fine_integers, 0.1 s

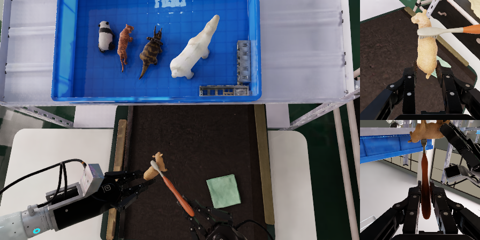R 381 51 338, 65 76 9, -75 65 -9, 13. L 430 157 259, 41 -76 -51, -67 -63 40, 28. Camera 446 8 895, 23 11 -97, 7 -99 -10
38134,5130,33777,-6939,13459,6220,1283,43004,15742,25938,21496,-6605,9120,2753

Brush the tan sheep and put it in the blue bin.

36560,6638,33475,-6940,13460,6289,0,43002,15737,25942,21488,-6620,9127,0
